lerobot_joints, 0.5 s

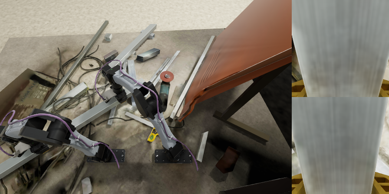R joints 42 133 116 -71 -3 -85, 336 137 77, 0 7 -100, 79 61 4, 49. L joints 82 106 72 -53 1 -45, 50 515 58, 3 4 -100, 79 61 4, 49. Camera -165 -28 907, 52 0 -85, 1 -100 1
{"right_j1.pos": 42.3, "right_j2.pos": 132.5, "right_j3.pos": 116.0, "right_j4.pos": -70.8, "right_j5.pos": -3.1, "right_j6.pos": -85.1, "right_grip.pos": 53, "left_j1.pos": 82.3, "left_j2.pos": 106.2, "left_j3.pos": 71.7, "left_j4.pos": -53.1, "left_j5.pos": 1.1, "left_j6.pos": -45.2, "left_grip.pos": 53}

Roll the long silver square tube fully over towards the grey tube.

{"right_j1.pos": 41.5, "right_j2.pos": 132.4, "right_j3.pos": 115.5, "right_j4.pos": -72.0, "right_j5.pos": -2.3, "right_j6.pos": -86.0, "right_grip.pos": 100, "left_j1.pos": 83.6, "left_j2.pos": 105.9, "left_j3.pos": 71.3, "left_j4.pos": -52.8, "left_j5.pos": 0.1, "left_j6.pos": -44.4, "left_grip.pos": 100}
